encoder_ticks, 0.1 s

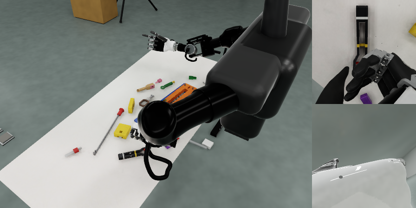R joints 49 -9 28 29 11 12 25, 633 -197 269, 58 47 67, 82 -33 -47, 96, tips -34 81 226, -22 195 195, -40 120 158, -60 125 150, -80 130 142. L joints -63 61 30 -111 131 5 25, 304 276 38, 0 0 -100, 76 -65 0, 58, tips 36 106 226, 29 180 206, 41 123 159, 61 128 151, 82 134 144. Camera -118 796 841, 43 -62 -65, -82 -57 0
2610,1947,2361,2383,2176,2186,2329,96,-34,81,226,-22,195,195,-40,120,158,-60,125,150,-80,130,142,1333,2744,2391,787,3538,2099,2336,58,36,106,226,29,180,206,41,123,159,61,128,151,82,134,144

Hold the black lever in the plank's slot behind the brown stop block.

2610,1947,2361,2383,2176,2186,2329,96,-34,81,226,-22,195,195,-40,120,158,-60,125,150,-80,130,142,1346,2726,2392,803,3539,2106,2345,57,36,106,226,29,180,206,41,123,159,61,128,151,82,134,144
